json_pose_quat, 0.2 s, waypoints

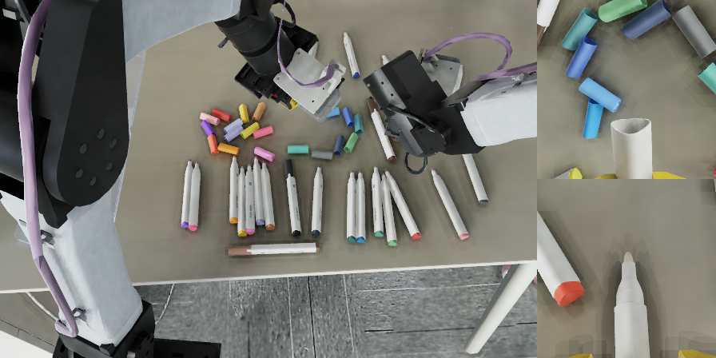R 413 -67 18, 72 -19 -67, -25 -97 1, 30. L 368 124 115, 18 -38 -91, -71 59 -39, 11. Camera -79 110 606, 52 8 -85, 8 -100 -4
{"right": {"position": [0.413, -0.067, 0.018], "rotation": [0.054, 0.907, -0.112, 0.403], "gripper": 0.030}, "left": {"position": [0.368, 0.124, 0.115], "rotation": [0.005, -0.399, 0.891, -0.215], "gripper": 0.011}}

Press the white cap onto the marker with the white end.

{"right": {"position": [0.413, -0.067, 0.012], "rotation": [0.052, 0.906, -0.113, 0.405], "gripper": 0.031}, "left": {"rotation": [0.002, -0.397, 0.893, -0.211], "gripper": 0.000}}
